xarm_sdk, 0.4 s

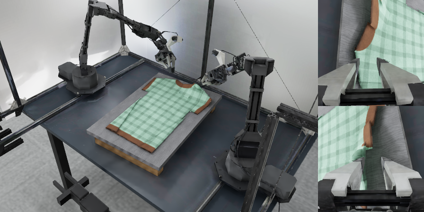R 267 -92 137, -34 69 -64, 87 -3 -50, 27. L 261 96 142, -27 -72 -64, -87 -11 48, 28. Camera -827 -729 989, 60 50 -62, 64 -77 0
right.set_servo_cartesian([267.2, -91.9, 137.1, -141.8, -36.0, 63.1])
right.set_gripper_position(371)
left.set_servo_cartesian([260.6, 96.3, 142.1, 143.0, -36.4, -58.5])
left.set_gripper_position(380)

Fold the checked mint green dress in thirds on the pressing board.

right.set_servo_cartesian([268.0, -95.1, 149.6, -143.0, -36.2, 62.4])
right.set_gripper_position(383)
left.set_servo_cartesian([260.1, 100.5, 152.2, 143.4, -36.4, -57.1])
left.set_gripper_position(386)
